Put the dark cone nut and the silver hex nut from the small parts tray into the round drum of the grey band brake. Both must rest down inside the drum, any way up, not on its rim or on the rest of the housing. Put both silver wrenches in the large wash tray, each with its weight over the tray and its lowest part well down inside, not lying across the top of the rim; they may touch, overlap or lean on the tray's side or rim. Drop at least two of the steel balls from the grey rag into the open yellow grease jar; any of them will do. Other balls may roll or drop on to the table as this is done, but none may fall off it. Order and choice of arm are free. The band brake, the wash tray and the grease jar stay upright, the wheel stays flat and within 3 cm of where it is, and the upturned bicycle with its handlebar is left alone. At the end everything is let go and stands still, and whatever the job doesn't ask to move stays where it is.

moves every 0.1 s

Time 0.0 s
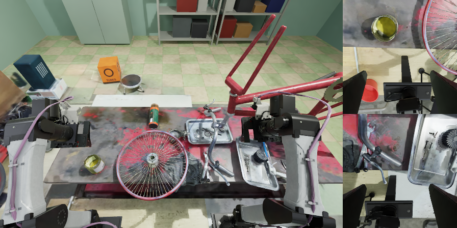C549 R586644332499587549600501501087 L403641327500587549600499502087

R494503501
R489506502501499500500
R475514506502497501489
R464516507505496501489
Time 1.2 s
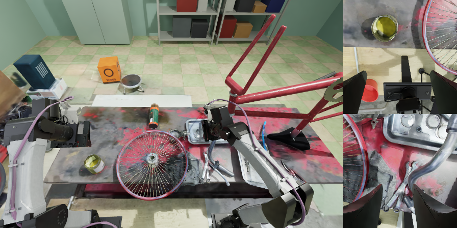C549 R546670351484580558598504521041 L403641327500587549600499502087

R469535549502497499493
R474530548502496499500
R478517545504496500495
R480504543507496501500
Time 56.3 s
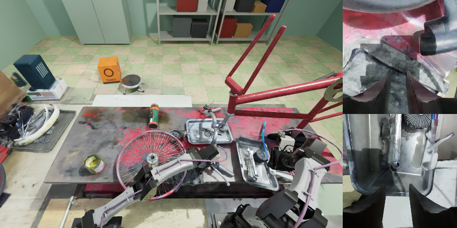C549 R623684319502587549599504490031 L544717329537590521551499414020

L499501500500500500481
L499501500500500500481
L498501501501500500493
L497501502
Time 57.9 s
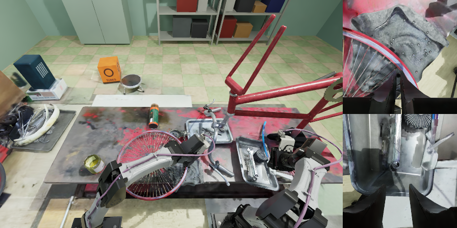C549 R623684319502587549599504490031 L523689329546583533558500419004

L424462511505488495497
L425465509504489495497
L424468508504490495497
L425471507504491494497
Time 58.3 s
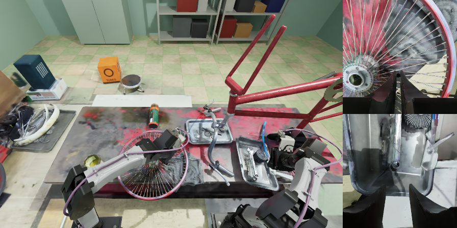C549 R623684319502587549599504490031 L495684331539583539570501429004

L425475505504492495497
L427479504504493495497
L427481503503494496497
L427483501502495496497
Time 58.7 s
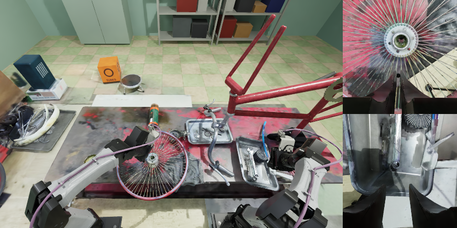C549 R623684319502587549599504490031 L466681333533583545580501439004

L427484500502496497497
L428485499502497497497
L428485500503498497497
L428486500503499497497
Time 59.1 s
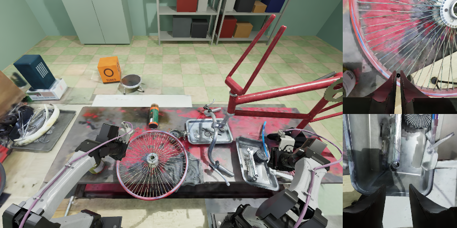C549 R623684319502587549599504490031 L441680333528584547586500450004

L429487500503500498497
L430487501504501498497
L431487503505501499497
L430485507506501499497
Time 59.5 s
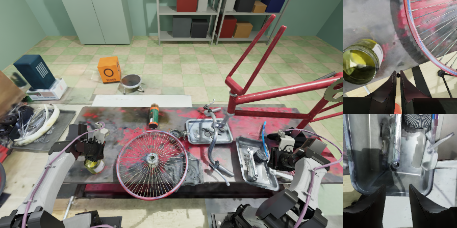C549 R623684319502587549599504490031 L410680331522586545592497461004

L439496512507502499497
L447508515508504500497
L467520515508506500497
L482529512507506500497
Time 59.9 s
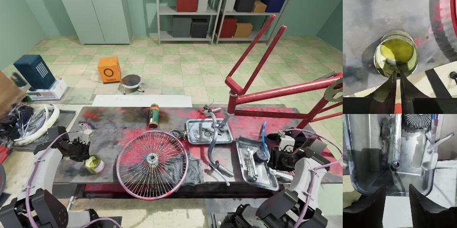C549 R623684319502587549599504490031 L392686333519585549593499464004

L495526507504506498497
L498518506503505498497
L499505508505504498497
L500498508505503498497
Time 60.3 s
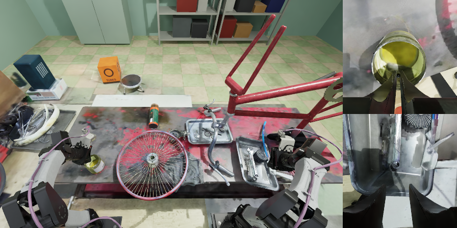C549 R623684319502587549599504490031 L391694332521586547592498461004

L501495508505502498497
L500494509505502498497
L500494509505502498497
L500494508505502498497
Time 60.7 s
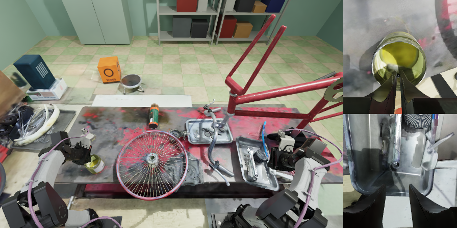C549 R623684319502587549599504490031 L391694333522585548592498460004

L501495507504501499497
L500495506
L500496504
L500497503
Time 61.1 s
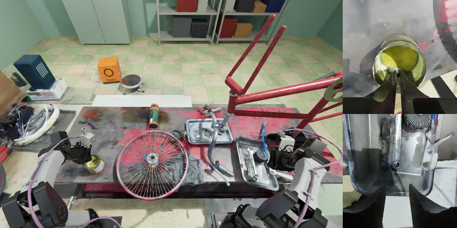C549 R623684319502587549599504490031 L391694333524583550591498460004

L499497503
L499497502
L499497502
L499497502
L499497502
L499497502
L499498501
hold
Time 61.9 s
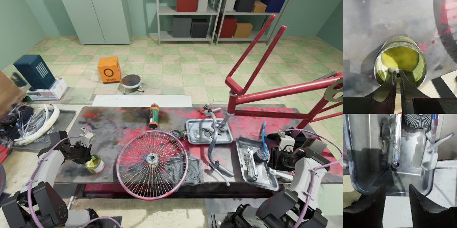C549 R623684319502587549599504490031 L391693334524583550591498460004

hold
hold
L499499500500500500519
L499499500500500500519
L500499500500500500514
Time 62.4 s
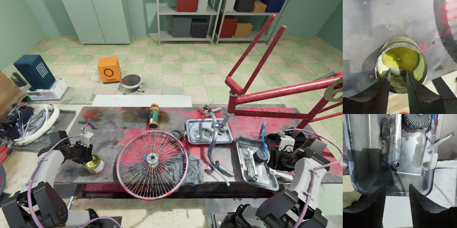C549 R623684319502587549599504490031 L391693334524583551591499460022

hold
L502493499
L503486499
L511470498
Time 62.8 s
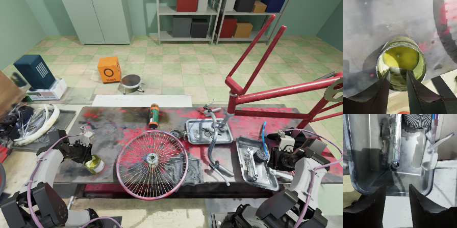C549 R623684319502587549599504490031 L391690334524583550591498460022

L518458496500501500500
L537461496502504501500
L552470497503506502500
L568487491500508500500
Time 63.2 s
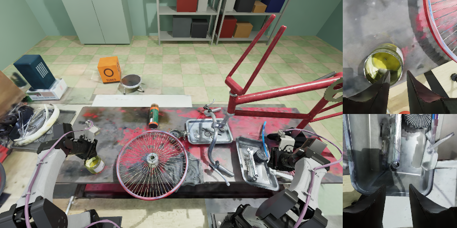C549 R623684319502587549599504490031 L405678335528581551587500451022

L575499487498507499500
L577508484496506499500
L576512484496505500500
L574513485496504500500
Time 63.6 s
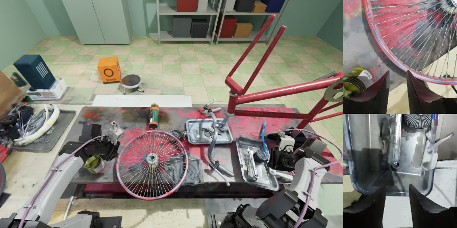C549 R623684319502587549599504490031 L434677332538580547578500437022

L572513484496503501500
L570513485496503501500
L570516488496503502500
L570515492497503503500
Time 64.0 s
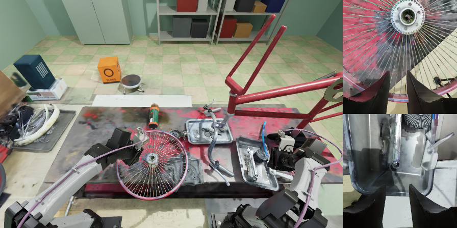C549 R623684319502587549599504490031 L458679328544580541569499428022

L572509495499503502500
L573504497501504501500
L573504498501504501500
L574506498501505502500
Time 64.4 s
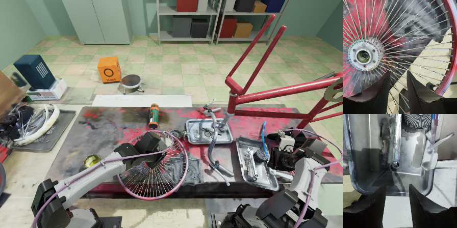C549 R623684319502587549599504490031 L488681324549581533559498419022

L575507498501506502500
L575510499502507502500
L575512500502507501500
L574516501502508502500
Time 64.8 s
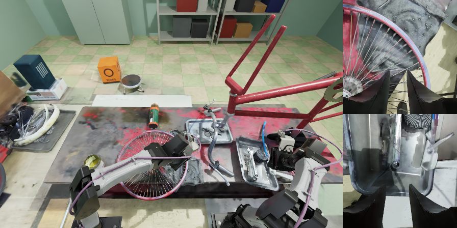C549 R623684319502587549599504490031 L513682323553580529550498413022

L574520502502508503500
L570526502501509504500
L566531503501509504500
L549541502500507506500
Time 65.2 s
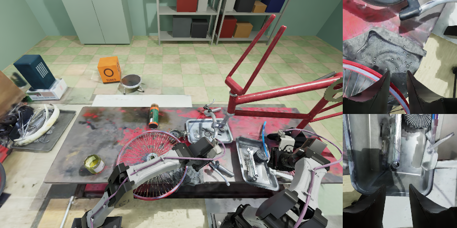C549 R623684319502587549599504490031 L542689324556580523540499408022

L534549501499506508500
L515553498498504510500
L504553498498503511500
L497543497498502510500
